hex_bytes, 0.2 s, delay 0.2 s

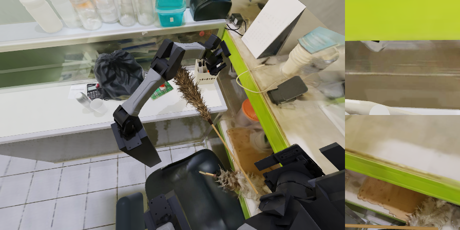R 280 395 10, 67 65 36, 47 0 -88, 74. L 267 660 646, 69 69 22, 21 10 -97, 73. Camera 778, 0 90 44, 100 0 0

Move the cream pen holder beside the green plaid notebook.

8008008008008008000007FE80680D800800800033
